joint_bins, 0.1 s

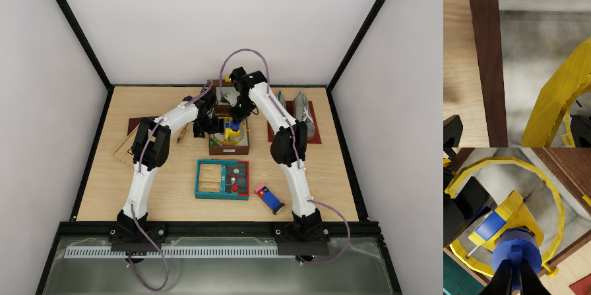R joints 25 138 140 -84 -8 -20, 433 -71 142, 6 19 -98, 73 -68 -8, 7. L joints -28 134 109 -52 14 -32, 427 29 44, 9 -31 -95, 0 -95 31, 89. Camera -179 -1 961, 50 -1 -86, 0 -100 1

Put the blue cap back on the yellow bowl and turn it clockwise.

128 127 124 130 128 128 0 128 128 128 128 128 128 246
